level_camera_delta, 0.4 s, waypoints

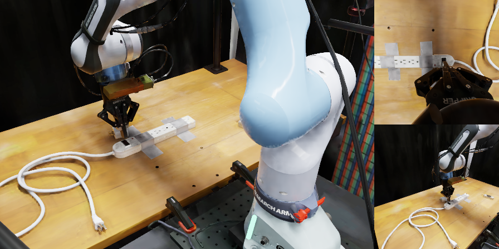R -187 663 938, 15 97 -21, -80 -1 -60, 0. Camera 726, 0 56 83, 100 0 0

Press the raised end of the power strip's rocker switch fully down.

R494502506502501500499
